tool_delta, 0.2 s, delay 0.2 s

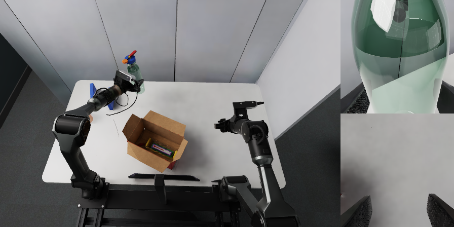R 256 715 381, -2 83 55, 100 -1 5, 59. L -180 762 670, 54 30 79, 84 -13 -53, 66. Camera 978, 0 86 51, 100 0 0

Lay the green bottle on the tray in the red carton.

R500500500500500500501 L561540461510509470459
